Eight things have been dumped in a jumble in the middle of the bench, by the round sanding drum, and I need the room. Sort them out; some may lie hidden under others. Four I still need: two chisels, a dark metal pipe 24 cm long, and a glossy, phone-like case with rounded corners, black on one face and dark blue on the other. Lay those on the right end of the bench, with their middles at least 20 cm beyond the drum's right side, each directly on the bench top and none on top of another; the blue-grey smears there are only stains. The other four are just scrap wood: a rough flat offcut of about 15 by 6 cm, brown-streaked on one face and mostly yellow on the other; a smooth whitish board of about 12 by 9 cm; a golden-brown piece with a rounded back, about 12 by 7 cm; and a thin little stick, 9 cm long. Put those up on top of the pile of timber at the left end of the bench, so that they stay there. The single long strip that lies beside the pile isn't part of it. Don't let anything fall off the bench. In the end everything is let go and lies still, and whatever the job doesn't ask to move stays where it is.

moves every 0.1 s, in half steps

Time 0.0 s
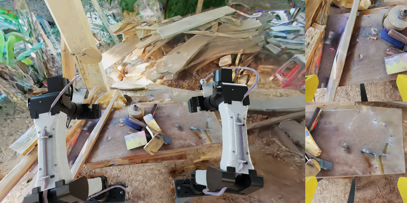C550 R554637351495587549600500509094 L421636342498586551600500503094

L540532479494512499500
L579564457490526498500
L613584451497536504500
L620582457507538505500
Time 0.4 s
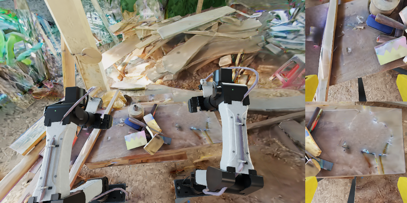C550 R554637351495587549600500509094 L432646338506589546599499489094

L616586464515536509500
L609590473516532511500
L602592478518528513500
L595592481520526514500
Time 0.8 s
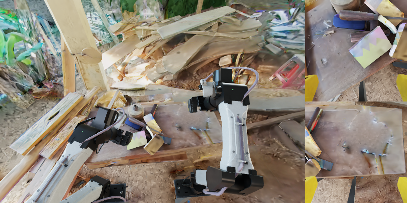C550 R554637351495587549600500509094 L458664332517584551591506459094

L588592484523524516500
L586590485525524517500
L583590489525524519500
L583592493525524521500
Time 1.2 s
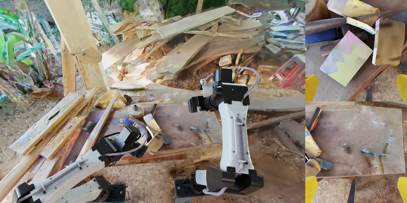C550 R554637351495587549600500509094 L476680329525578558580518442094

L586594495524522523500
L588592496525524521500
L599550516534516504500
L608510532543510489500
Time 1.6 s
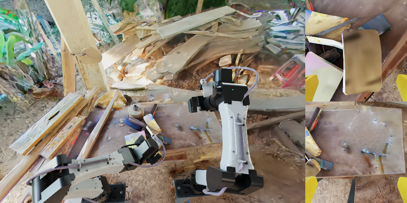C550 R554637351495587549600500509094 L496693329533568565570528435094

L568490529534504492500
L518496513517500505500
L494496509511496508500
L499492506509498506500
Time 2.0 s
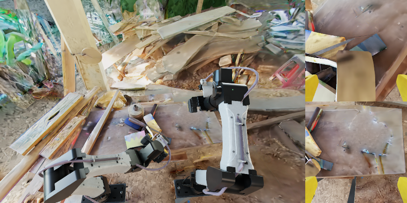C550 R554637351495587549600500509094 L502693332535562570571532437094

L499494504508500503500
L502494502506500503500
L502496502
hold
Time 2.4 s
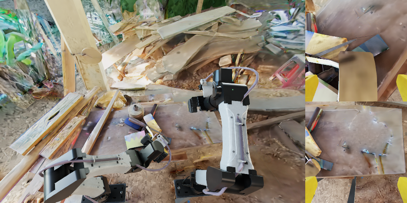C550 R554637351495587549600500509094 L502692332534561572570534438094

hold
hold
hold
L499522508497498506500
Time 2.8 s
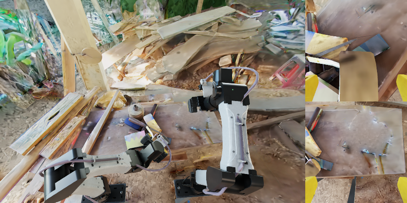C550 R554637351495587549600500509094 L502693332533561572570535438094

L495548517494494511500
L484566519494492511500
L474568520497492508500
L472556521498494502500
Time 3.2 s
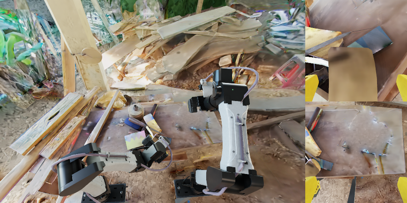C550 R554637351495587548600500509094 L502702334530563572570537439094

L470556517498496502500
L489530516501500494500
L502514513502504490500
L501510506499504494500
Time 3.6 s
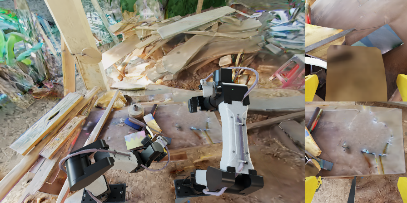C550 R554637351495587548600500509094 L502705337532558575572536441094

L496514501
L490516498494502501500
L492512499
L492512501
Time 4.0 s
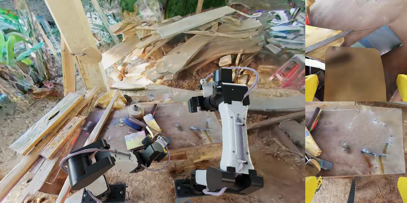C550 R554637351495587548600500509094 L502705337533559574572536440094

L492512501
L494510499
L496506497
hold
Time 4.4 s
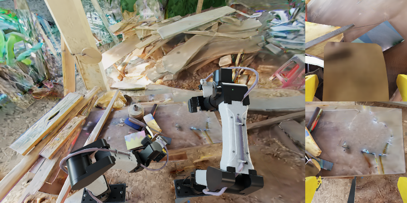C550 R554637351495587548600500509094 L501706337533560573571535439094

hold
hold
hold
L500498500500500500460
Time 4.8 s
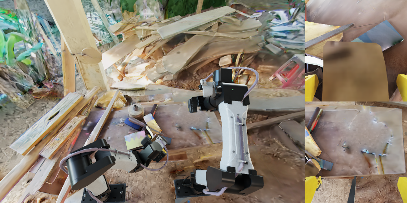C550 R554637351495587548600500509094 L501706337533560573571534439084

L500498500500500500460
L500498500500500500460
L500498500502500500460
L500498500502500500460
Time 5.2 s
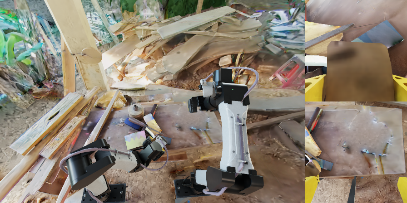C550 R554637351495587548600500509094 L501707337533560573571534439069

L500498500500500500460
L509462508506500491490
L520424514511500484490
L535354521517498473490
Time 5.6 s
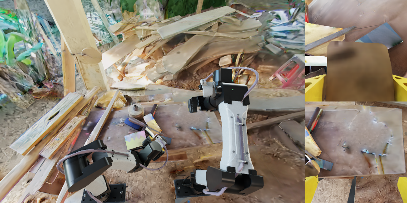C550 R554637351495587548600500509094 L501705337534560573571534439069

L548296527521496463490
L509290540516480466490
L459310547511464474490
L378382553499444486490
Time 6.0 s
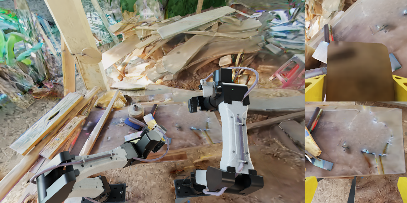C550 R554637351495587548600500509094 L500681340534555576577531443069

L330428560496430491490
L318452562496430489490
L326454564501434484490
L338454562505440483490
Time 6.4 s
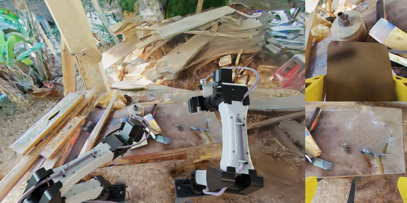C550 R554637351495587548600500509094 L465676350500561579593528478069

L347460557503446482490
L358462555501452482490
L363456558504454480490
R461526493494486499500 L370452568506456481490
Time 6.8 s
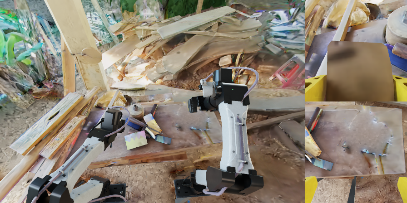C550 R554637351495587548600500509094 L440675357480564574597523506069

R423552488486472499500 L369458570506458481490
R391572494487464496482 L369458572506460481490
R383574505491464492482 L367454573508460481490
R386576514496468487492 L366450579511460484490
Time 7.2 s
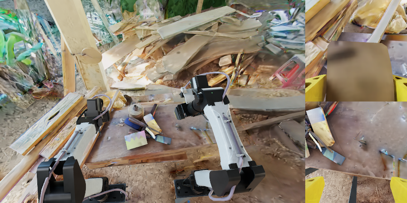C550 R538649351487591539595501530077 L415673367466568565593517532069

R390576523497470483500 L361450580511458484490
R391582531497468481482 L357450582513456484490
R390586533495466481482 L353450583515454486490
R388584532495460481491 L349448582517454487490
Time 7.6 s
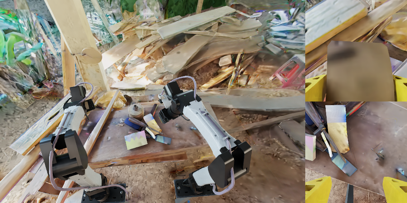C550 R515663356485593534585494552060 L387669380454571554582510556069

R384582534497458481500 L343448581516454489490
R380582535499454482500 L337448580518456491490
R373576536503450484500 L335448580520456493490
R368564543506450487482 L339468578519458495490
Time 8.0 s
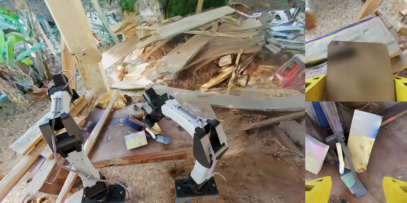C550 R497678360487595527572491569059 L363666391448573545569505572069

R361556548508450489482 L341488581521460498490
R372546544510456492492 L411556518496464487490
R387540540509460496500 L478616455474468477490
R428516529511472498500 L501584464484476485490
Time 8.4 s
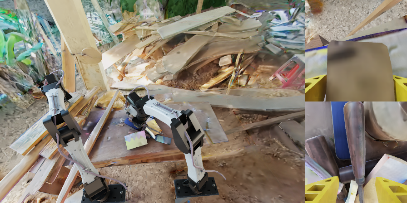C550 R476691366486596524552487584042 L347679394449581529555504583069

R457496523510482500500 L487534506509482504490
R477484516510488502500 L481504517515486509490
R481482517510492502500 L491498502507490505490
R483488513508494501500 L496494497502492502490
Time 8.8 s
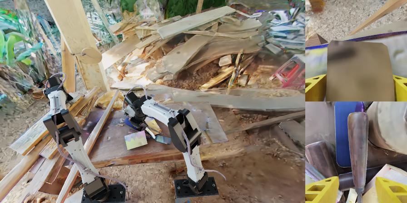C550 R474691367485596525548485586042 L345682396446579531551501586069

R484488511508494501500 L497494495502494502490
R486490510506496503500 L499494496502494502490
R491496504 L499494496500494502490
R495500503 L499494496
